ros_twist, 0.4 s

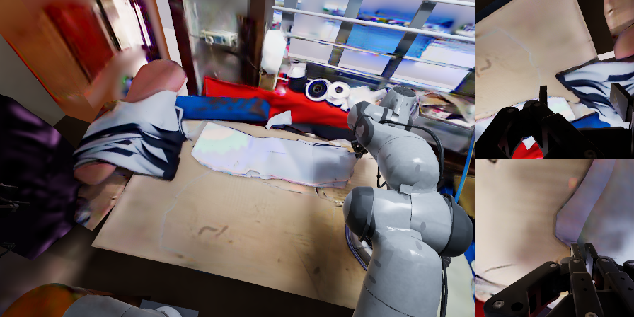R 747 -407 125, 0 1 -100, -6 100 1, 9. L 224 600 411, 37 -21 -90, 50 86 0, 66. Camera 56 13 951, 57 10 -81, 17 -99 0

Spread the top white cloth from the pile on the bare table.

right_twist: {linear: {x: -0.001, y: 0.000, z: 0.001}, angular: {x: 0.00, y: 0.00, z: 0.01}}
right_gripper: {position: 0.000}
left_twist: {linear: {x: 0.000, y: 0.000, z: 0.000}, angular: {x: 0.00, y: 0.00, z: 0.00}}
left_gripper: {position: 0.066}
